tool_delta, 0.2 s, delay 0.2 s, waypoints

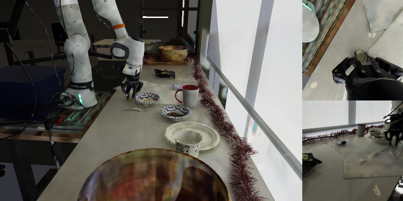R -119 457 1203, -14 98 11, 86 7 50, 34. Camera 477, 0 37 93, 100 0 0

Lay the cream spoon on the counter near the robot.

R506480467507506540466
